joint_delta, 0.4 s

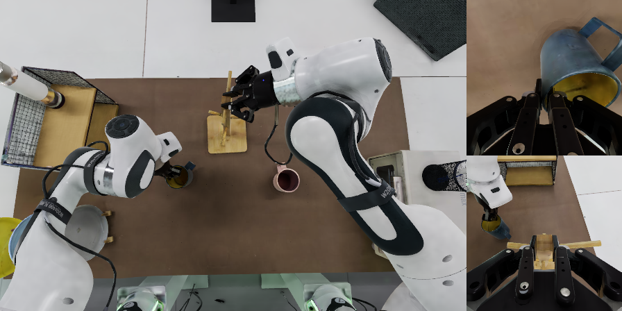R joints 0 35 32 -62 23 118 -64, 707 17 338, 10 70 -70, 99 -14 0, 26. L joints -26 14 9 -108 -8 107 1, 526 235 99, -25 -1 -97, -20 -98 6, 8. Camera 479 12 882, 15 -1 -99, -2 -100 1

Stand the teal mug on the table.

R502502498503495499500474 L495515502505514484482492
